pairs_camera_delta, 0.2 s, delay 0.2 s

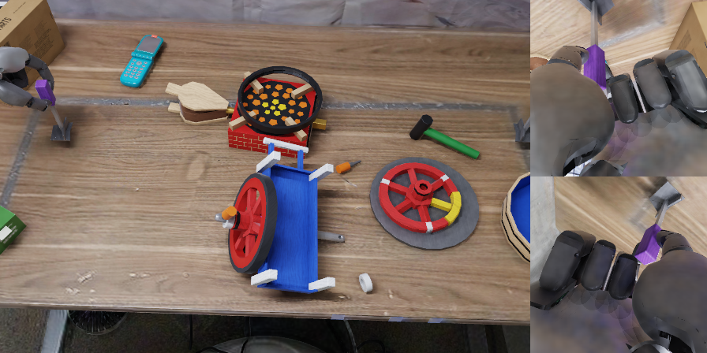R 520 -149 960, 0 51 86, -27 83 -49, 18, tips -50 -146 237, -47 -173 236, -21 -141 139, -5 -146 136, 10 -155 126. L -400 -147 958, 31 45 84, -21 -83 52, 18, tips -43 149 225, -44 177 225, -19 147 133, 3 148 132, 18 156 121. Camera 848, 1 -56 -83

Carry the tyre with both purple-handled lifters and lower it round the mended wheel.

R: position x=-82 y=-39 z=-39 rotation rx=+0.2 ry=-1.6 rz=-3.0 grip=-18 index index_x=+0 index_y=+0 index_z=+0 middle middle_x=+0 middle_y=+0 middle_z=+0 | L: position x=+99 y=-33 z=-21 rotation rx=+0.2 ry=+1.4 rz=+1.8 grip=-18 index index_x=+0 index_y=+0 index_z=+0 middle middle_x=+0 middle_y=+0 middle_z=+0 ring ring_x=+0 ring_y=+0 ring_z=+0
